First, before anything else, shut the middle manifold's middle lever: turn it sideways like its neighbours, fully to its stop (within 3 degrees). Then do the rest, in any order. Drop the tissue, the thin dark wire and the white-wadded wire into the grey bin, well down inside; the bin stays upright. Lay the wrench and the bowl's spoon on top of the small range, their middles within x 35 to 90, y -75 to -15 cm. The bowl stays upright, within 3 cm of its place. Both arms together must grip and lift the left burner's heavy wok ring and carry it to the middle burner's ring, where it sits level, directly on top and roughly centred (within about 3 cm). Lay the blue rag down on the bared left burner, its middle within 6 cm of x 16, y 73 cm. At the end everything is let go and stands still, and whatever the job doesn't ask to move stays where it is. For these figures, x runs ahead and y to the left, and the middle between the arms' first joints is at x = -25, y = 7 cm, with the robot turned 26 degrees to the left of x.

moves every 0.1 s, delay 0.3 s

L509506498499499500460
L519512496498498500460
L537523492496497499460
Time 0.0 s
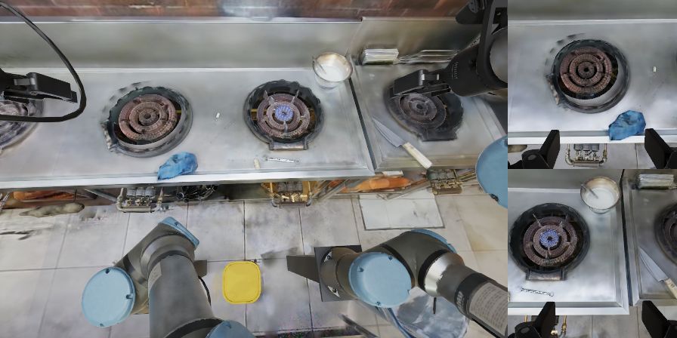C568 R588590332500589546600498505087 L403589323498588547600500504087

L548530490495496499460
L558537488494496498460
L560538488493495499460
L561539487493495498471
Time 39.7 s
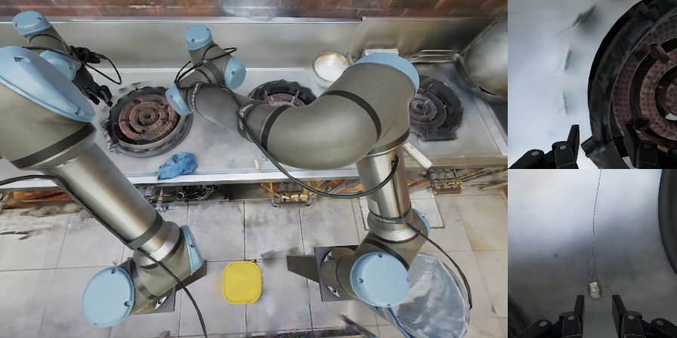C568 R466681388500600500406500535032 L355678391500600500598500483050

R501511501
R502521503
R504529504
R505529504
R504519502
R502509501
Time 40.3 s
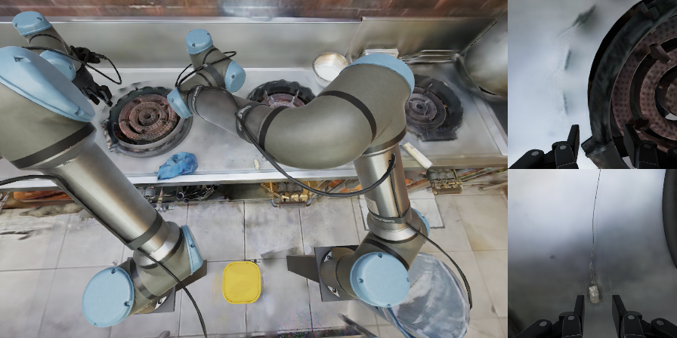C568 R466685388500600500406500535032 L355678391500600500598500483050

R501502501500500500468
R501502501500500500468
R501501501500500500470
R500500500500500500486
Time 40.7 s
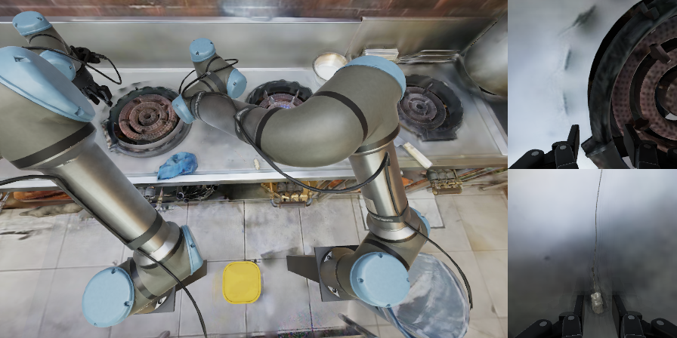C568 R466691389500600500406500535031 L355678391500600500598500483050

R500500500500500500490
R500500500500500500490
R500492500500500500490
R500484500
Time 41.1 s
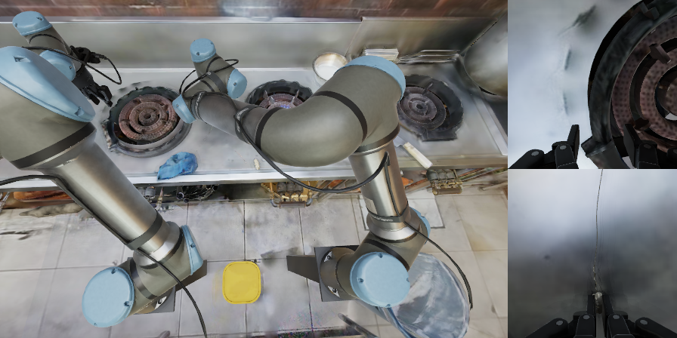C568 R467692389500600500406500535010 L355678391500600500598500483050

R500468500
R499457501
R499459501
R499468501
R500483500
R500491500
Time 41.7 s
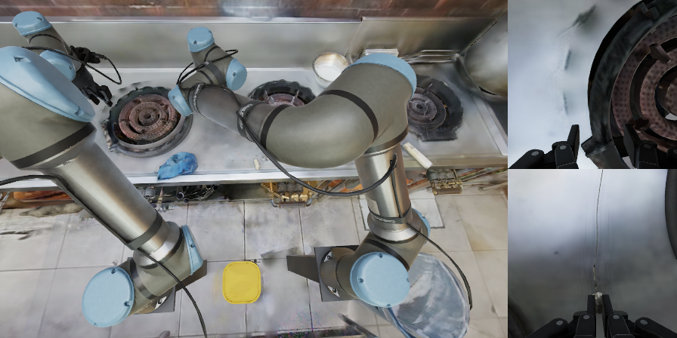C568 R467681389500600500406500535010 L355678391500600500598500483050

R500497500
R500497500
R500497501
R500498500
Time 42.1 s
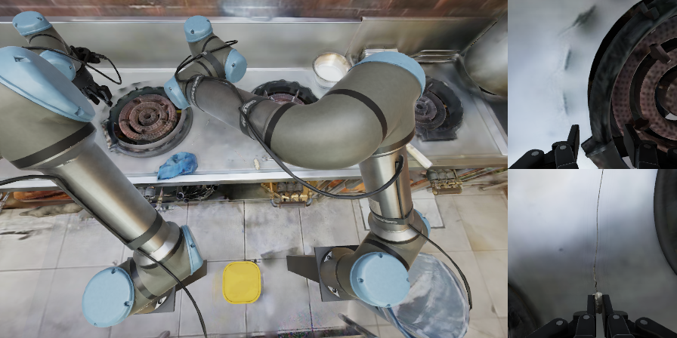C568 R467676389500600500406500535010 L355678391500600500598500483050

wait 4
R509495496
R519490491
R538482483500499500490
R551478477
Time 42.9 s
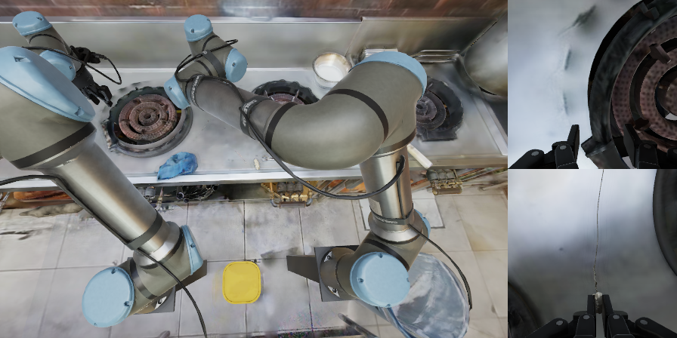C568 R467675389500600500406500535010 L355678391500600500598500483050

R562477471500498500490
R565479470
R567485469
R569489469500499500490
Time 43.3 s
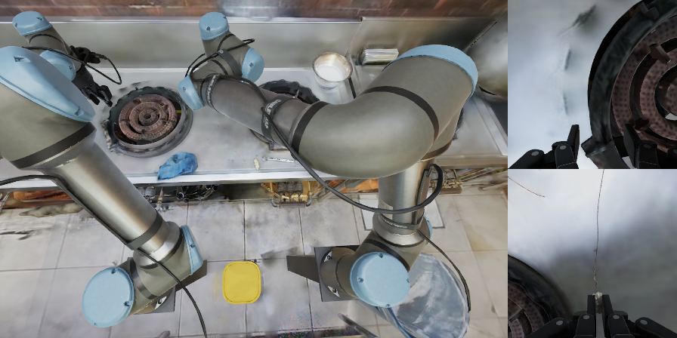C568 R478670383500600500406500534010 L355678391500600500598500483050

R569495468
R570498468
R569500468500499500490
R569500468
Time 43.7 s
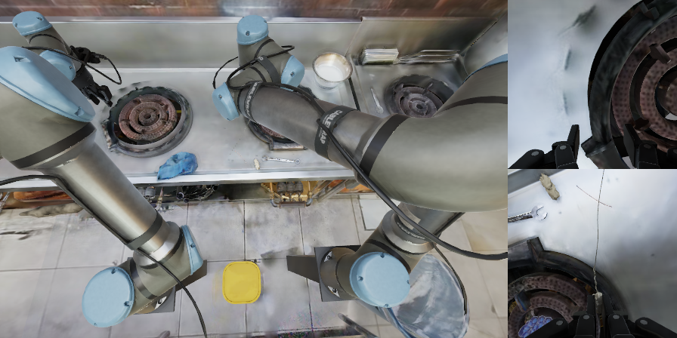C568 R506664370500600500405500532010 L355678391500600500598500483050

R569500468500498500490
R569501468
R569501468
R569501468500499500490
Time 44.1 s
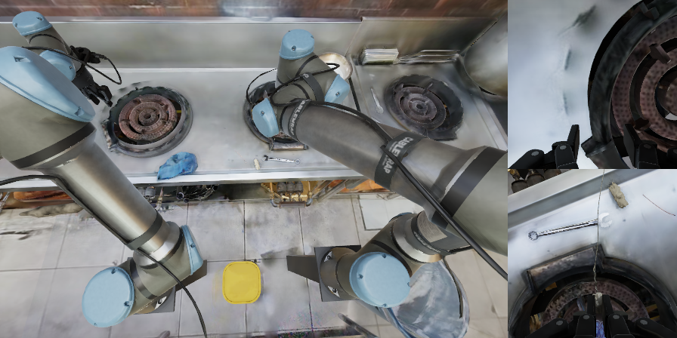C568 R531663358500600500405500531009 L355678391500600500598500483050

R570500468
R570501468500498500490
R569501468
R569502467
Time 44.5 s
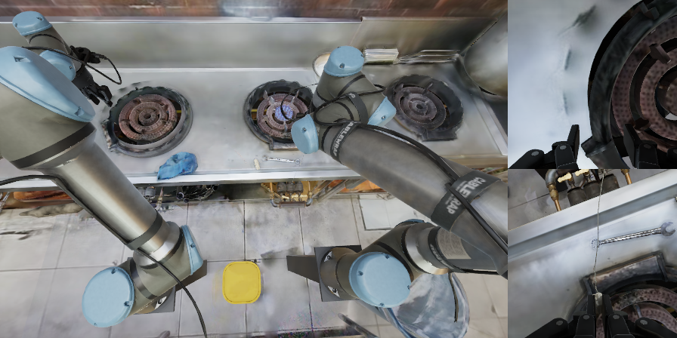C568 R554664348500600500405500530009 L355678391500600500598500483050

R568503466500499500490
R568506465
R567509463500498500490
R566512462
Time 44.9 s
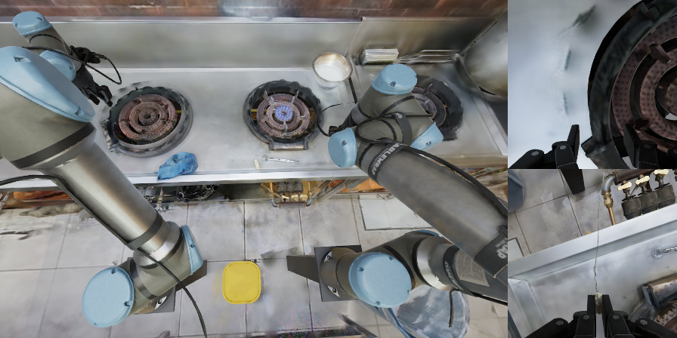C568 R583664334500600500404500528009 L355678391500600500598500483050

R564515461
R562518460500499500490
R560522459
R559524457500498500490
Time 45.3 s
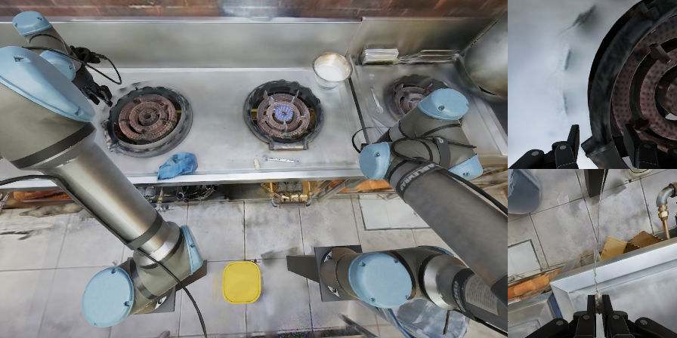C568 R604667322500600500404500526009 L355678391500600500598500483050

R557529456
R555531455
R551535454500499500490
R550537454
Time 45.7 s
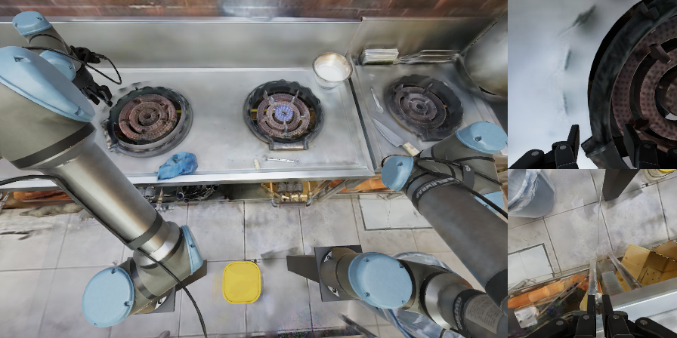C568 R627674307500600500403500525009 L355678391500600500598500483050

R547540453500498500490
R545542453
R541544452
R540546452499499501490
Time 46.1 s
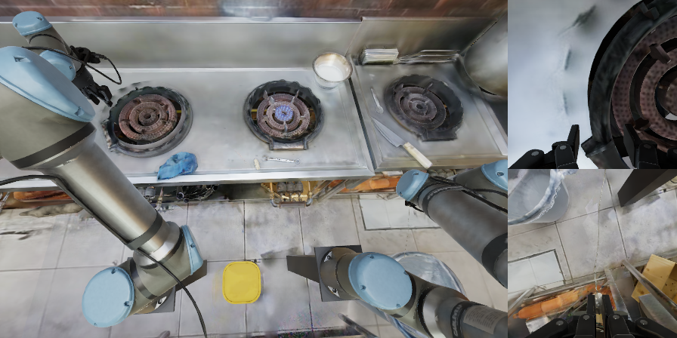C568 R648688289501600501403500523009 L355678391500600500598500483050

R539546452
R540546453
R540546453500499500490
R540547453
